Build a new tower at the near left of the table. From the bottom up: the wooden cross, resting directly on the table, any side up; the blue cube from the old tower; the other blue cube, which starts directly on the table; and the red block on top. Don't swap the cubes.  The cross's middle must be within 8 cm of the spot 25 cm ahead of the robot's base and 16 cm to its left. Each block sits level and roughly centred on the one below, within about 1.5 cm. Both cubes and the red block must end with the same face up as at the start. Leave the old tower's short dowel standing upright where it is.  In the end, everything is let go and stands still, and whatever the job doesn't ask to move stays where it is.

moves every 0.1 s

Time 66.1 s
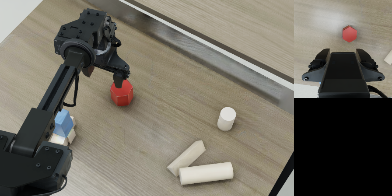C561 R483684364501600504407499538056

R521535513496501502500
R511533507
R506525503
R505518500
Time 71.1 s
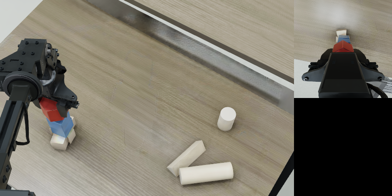C561 R461679345499600501406498535040

R498511499499500500490
R497511499
R499505501
R501500501
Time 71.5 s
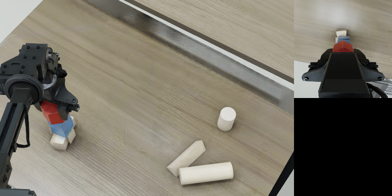C561 R461681345499600501406498535040

hold
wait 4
R500500500500501500517
R500500501500501500517
R500490500500500500512
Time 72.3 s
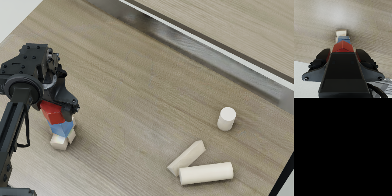C561 R461681345499600501407498536054

R500480498
R499468499
R499461500
R499466501
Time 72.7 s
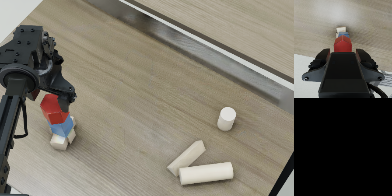C561 R461670345498600499407499536055

R498476500503500500500
R499489499
R500497499501500500500
hold
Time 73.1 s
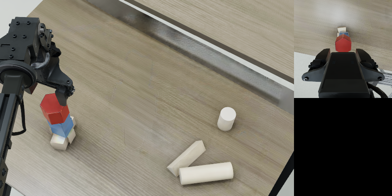C561 R461667345498600500407498535055

hold
hold
hold
hold
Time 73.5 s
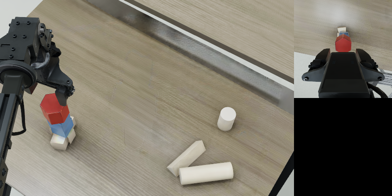C561 R461667345498600500407498535055

hold
hold
hold
hold
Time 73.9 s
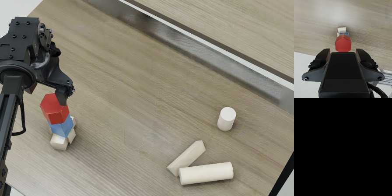C561 R461666345498600501407498535055

hold
hold
hold
hold
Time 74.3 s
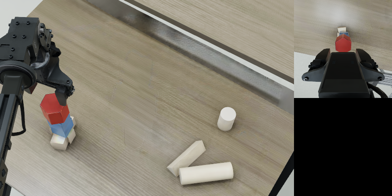C561 R461666345498600501407498535055

done
